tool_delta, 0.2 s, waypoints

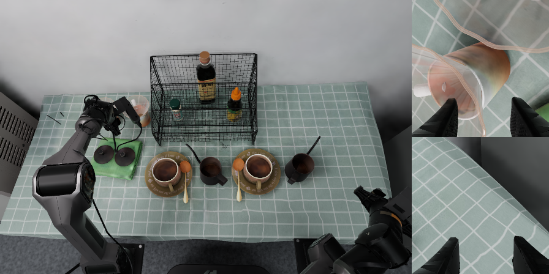R 426 670 137, 53 66 52, 70 0 -72, 36. L -382 773 454, -28 87 40, 48 49 -73, 34. Camera 873, -4 90 43, 100 5 0

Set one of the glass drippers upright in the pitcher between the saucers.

R500500500500500500499 L498497502501500498501
